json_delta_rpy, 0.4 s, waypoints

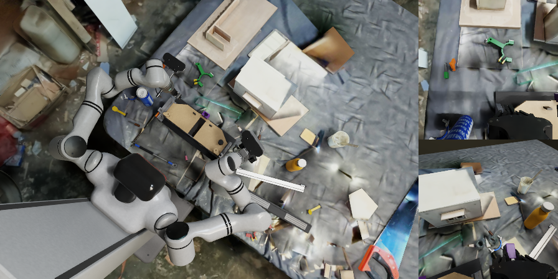R 407 -241 197, 48 -16 -86, -30 -96 1, 18. L 405 180 129, 13 0 -99, 3 -100 1, 6. Camera 179 -200 1321, 14 11 -98, 63 -78 0

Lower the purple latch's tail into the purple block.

{"right": {"position": {"x": 0.0, "y": 151.7, "z": -18.0}, "rotation": {"roll": 0.3, "pitch": 0.2, "yaw": 11.5}, "grip": 0.00}, "left": {"position": {"x": -0.2, "y": -0.1, "z": 0.0}, "grip": 0.10}}
